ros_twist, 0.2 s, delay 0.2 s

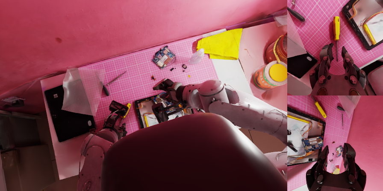R 327 -88 150, 39 54 -75, 80 19 56, 45. L 252 100 37, 33 -27 -91, -64 -77 0, 25. Camera 189 13 1015, 15 -4 -99, -27 -96 0

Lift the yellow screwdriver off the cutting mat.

right_twist: {linear: {x: -0.001, y: 0.003, z: 0.003}, angular: {x: 0.00, y: 0.00, z: 0.00}}
right_gripper: {position: 0.045}
left_twist: {linear: {x: 0.000, y: 0.000, z: 0.000}, angular: {x: 0.00, y: 0.00, z: 0.00}}
left_gripper: {position: 0.024}
